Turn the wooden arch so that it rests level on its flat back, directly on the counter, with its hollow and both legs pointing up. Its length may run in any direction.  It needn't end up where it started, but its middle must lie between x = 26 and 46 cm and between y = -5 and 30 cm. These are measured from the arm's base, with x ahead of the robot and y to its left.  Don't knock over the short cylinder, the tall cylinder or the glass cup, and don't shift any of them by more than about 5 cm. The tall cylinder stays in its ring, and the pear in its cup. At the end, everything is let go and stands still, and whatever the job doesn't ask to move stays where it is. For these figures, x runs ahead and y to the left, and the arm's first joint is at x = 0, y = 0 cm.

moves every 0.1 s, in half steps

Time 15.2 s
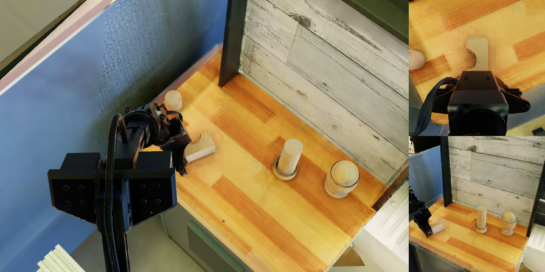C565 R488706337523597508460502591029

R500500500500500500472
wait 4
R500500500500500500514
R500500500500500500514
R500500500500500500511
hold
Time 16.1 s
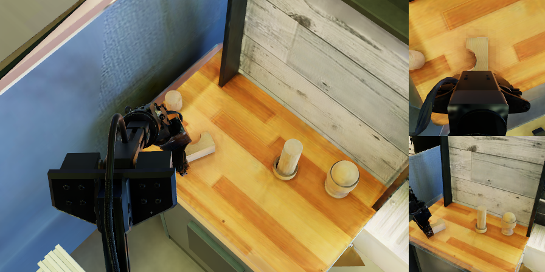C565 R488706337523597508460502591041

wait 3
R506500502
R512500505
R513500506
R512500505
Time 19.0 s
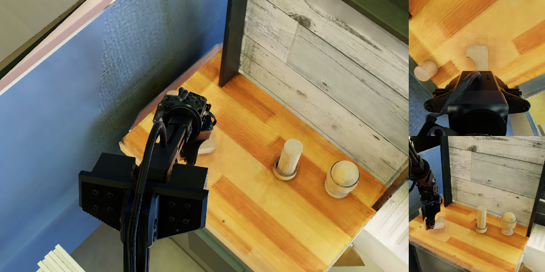C565 R490700339488598512481485597029

R510484482501520533490
R509486481502518534490
R511486481502520534490
R510488479501520533490
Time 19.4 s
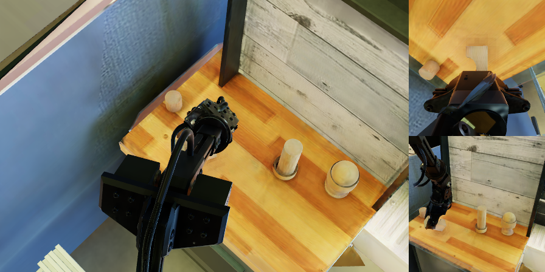C565 R491697337466592518498480598029

R510490479502518534490
R509490481502518534490
R510490479501520533490
R510494479501518535490
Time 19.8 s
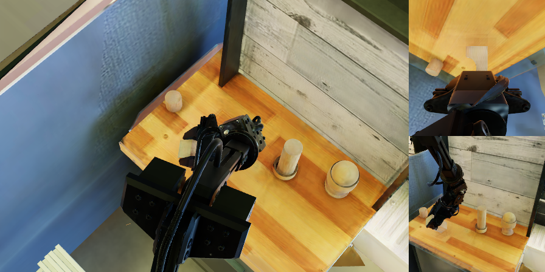C565 R492694335447581527516478596029

R509496481501518535490
R509498481500520534490
R506500478500518534490
R504502480501518535490
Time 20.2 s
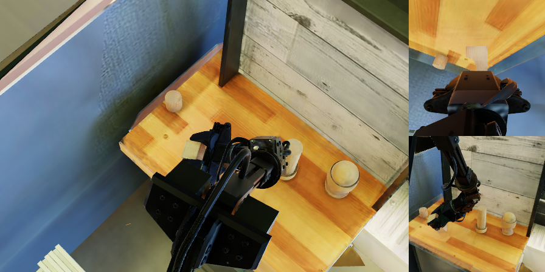C565 R493691333435567536530480593029

R504502483501518535490
R504504483501518535490
R503506484501518535490
R502508486500518537490
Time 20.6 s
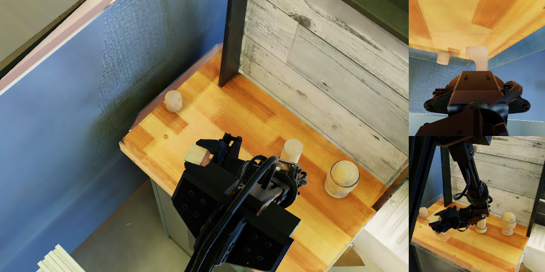C565 R495691331425546547548488587029

R501508487500518537490
R501508490500518537490
R499508492501518535490
R497512492500510521490
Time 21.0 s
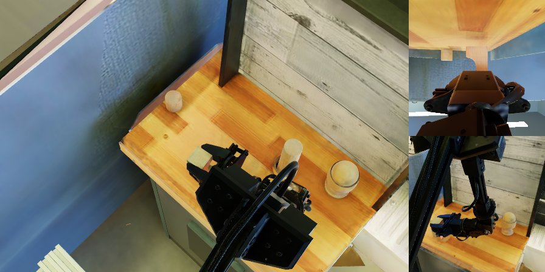C565 R495692330423528557559498581029

R497516492498502509490
R497512495
R497508497
R497502497
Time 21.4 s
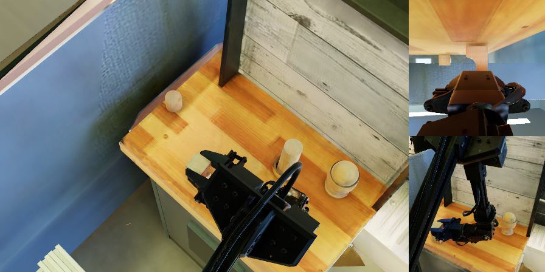C565 R495695329422527557559501581029

hold
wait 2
R498500499499502502523
R497502500500502500523
R498476499500492497519
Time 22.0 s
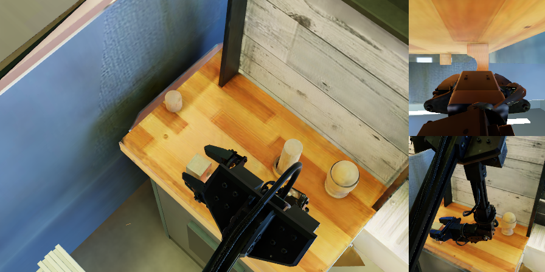C565 R495695329422526557559500581049

R503452497500482494500
R501456498501472490500
R502462504505466485500
R501474508505464485500
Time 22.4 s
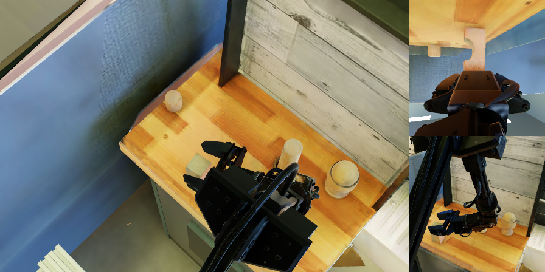C565 R495689328415529543545499589050

R499476510503464484500
R498480509503464484500
R494484510505462485500
R495486512503462484500
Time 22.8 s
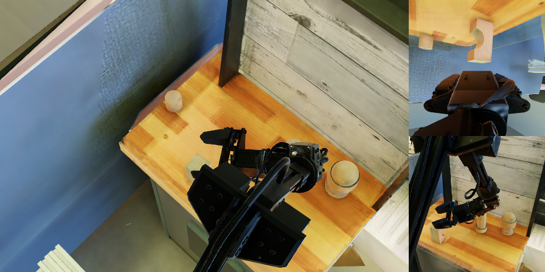C565 R496685329410538520518492598050

R494492510503462484500
R492494512503462484500
R492496512502462486500
R494502510500462484500
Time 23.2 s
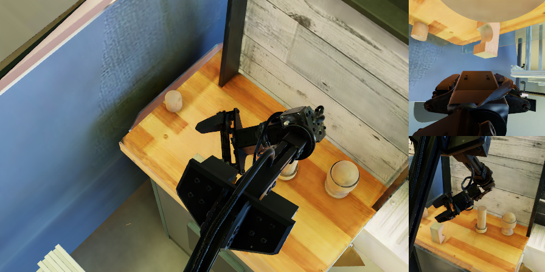C565 R497682330411546500494488599050

R492506509500462484500
R492508509500462484500
R492510509502462486500
R492512509502462486500
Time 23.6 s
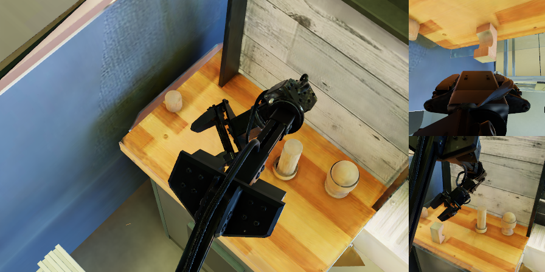C565 R497683331419555478468491594050

R492514509502462486500
R493516508502460486500
R495518506502460486500
R495518506502464486500
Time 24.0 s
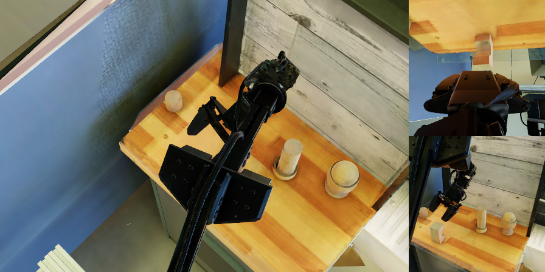C565 R498686332434563459444494582050

R496518505503466487500
R495514503502474491500
R495512503499478492500
R497514500501476490500
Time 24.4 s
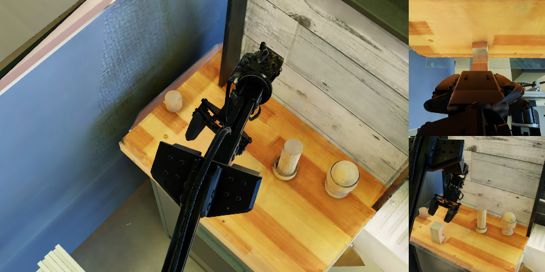C565 R498689332448568447427498569050

R497516500504474490500
R495510503501484493500
R493504505500494497500
R496502505
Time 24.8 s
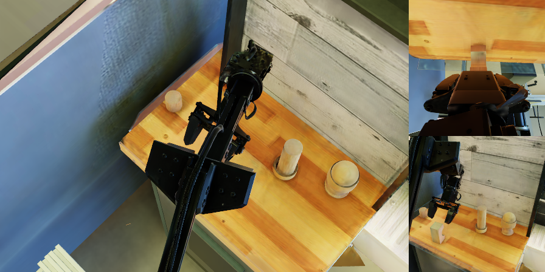C565 R498691332455569444422500562050

R496502502
R496502502
R496502505
R497502503
hold
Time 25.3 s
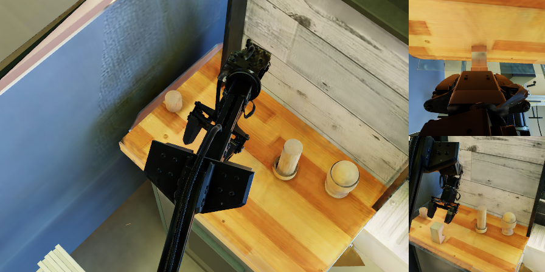C565 R498691332456569443421500562050

hold
hold
R498512493
R498520487
R498520487
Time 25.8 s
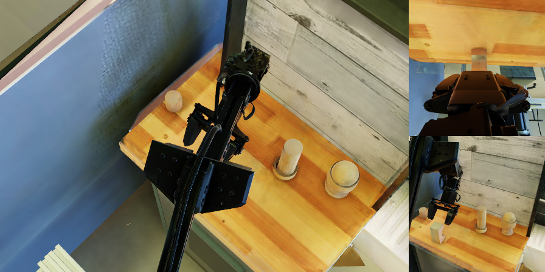C565 R498693332456571444421500562050

R498512487
R498508490
R496512489
R495512488
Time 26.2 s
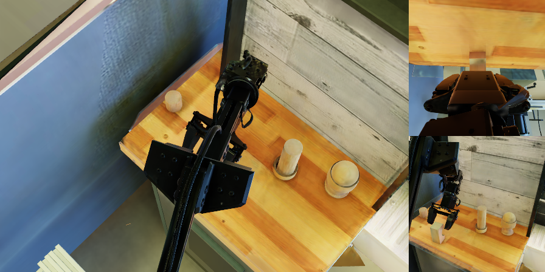C565 R497696330456570444421500562050

R495510488
R495510488
R495510490
R497504495
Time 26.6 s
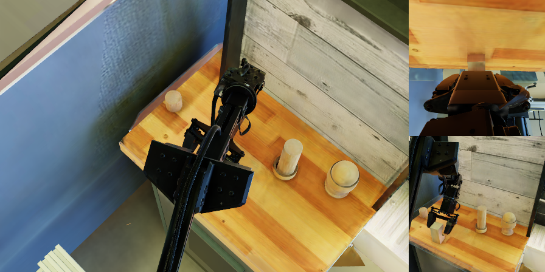C565 R497698328456570443421501562050

R498502496
R498500496
R498500496
hold
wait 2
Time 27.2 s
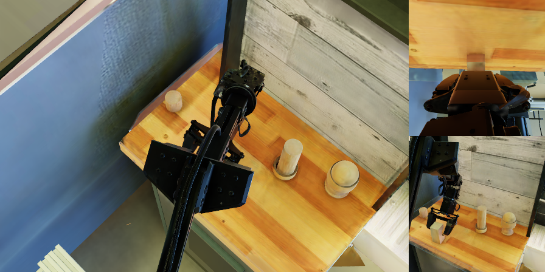C565 R496698328456569443421501562050

hold
hold
hold
R500502500500502500460
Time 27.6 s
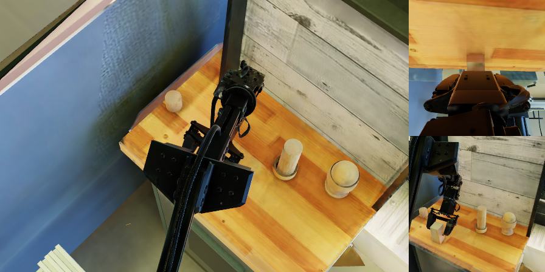C565 R496698327456569443421501562043

R500500500500502500460
R500500500500502500464
R498500499500502500472
R500500500500500500473
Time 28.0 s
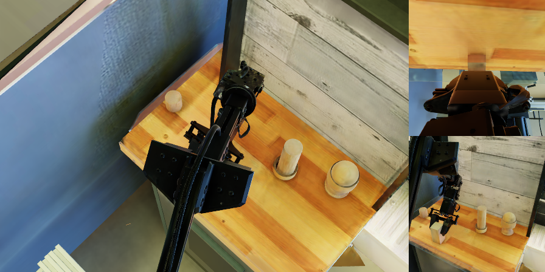C565 R496699327456569443421501562029

R500500500500500500473
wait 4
R500492500
R500482500
R503480500514492499490
R505478504530486496490
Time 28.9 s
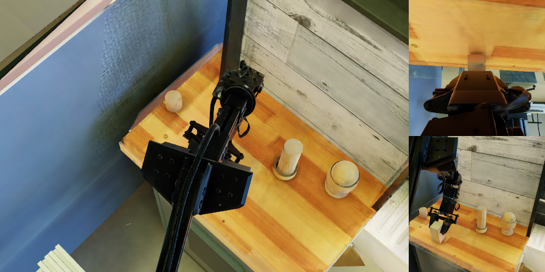C565 R496697327457573446420497560029

R506480505535482496490
R505484504535480496490
R503490505534482495490
R503492505532482496490
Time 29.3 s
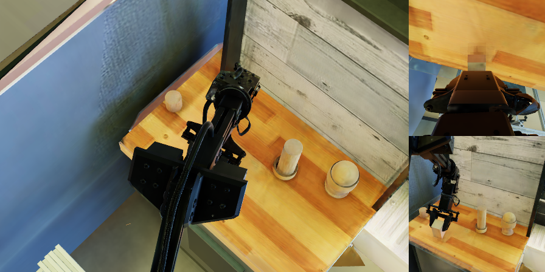C565 R497696328465586462413485546029

R506492505534482498490
R508492507535482496490
R508492507534482495490
R509492508534484495490
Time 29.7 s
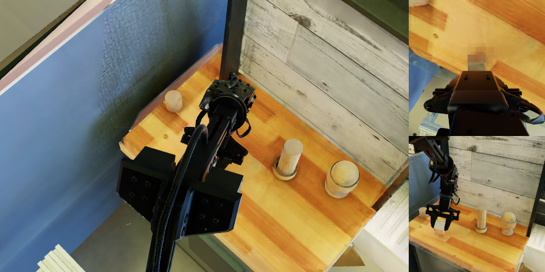C565 R499696329473594480406479528029

R509494508534484498490
R510496506534484498490
R510498506534486498490
R512500508534486498490
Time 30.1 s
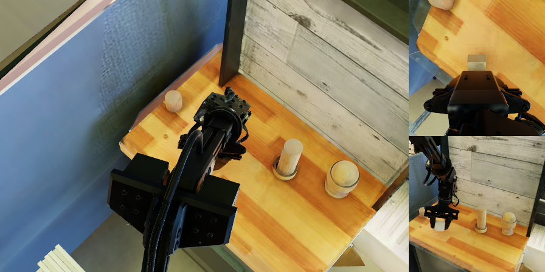C565 R498697331476597497403476510029

R515500507534486498490
R516500506534486498490
R515502505534486498490
R515504505534488498490
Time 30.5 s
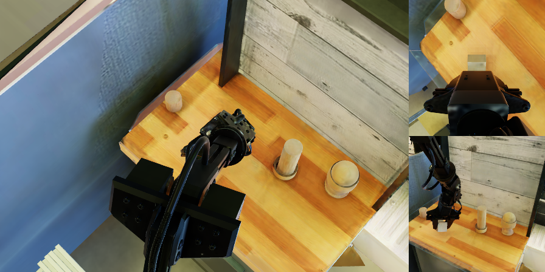C565 R499698333475594522403477488029

R517504504532488496490
R516506503531488498490
R516506503533488499490
R516508500532488496490
